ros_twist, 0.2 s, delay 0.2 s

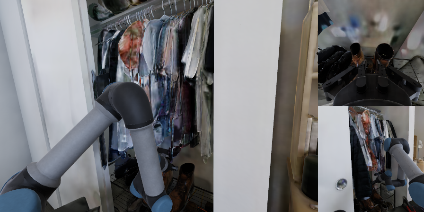R 666 -9 -29, 79 14 -60, 14 -99 -5, 32. Camera -26 -464 496, 79 59 -18, 59 -81 -6

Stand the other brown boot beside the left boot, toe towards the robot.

twist: {linear: {x: -0.020, y: 0.003, z: 0.007}, angular: {x: -0.03, y: 0.04, z: -0.07}}
gripper: {position: 0.032}
